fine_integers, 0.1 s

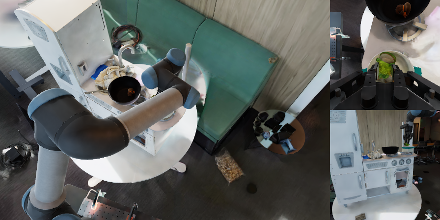R 654 -66 578, -12 24 -96, 99 3 -11, 26. Camera 52 -321 1535, 49 18 -85, 35 -94 0
65370,-6649,57812,-20177,-20601,-1319,2607

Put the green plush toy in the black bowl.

65360,-6648,58420,-20204,-20623,-1339,2594
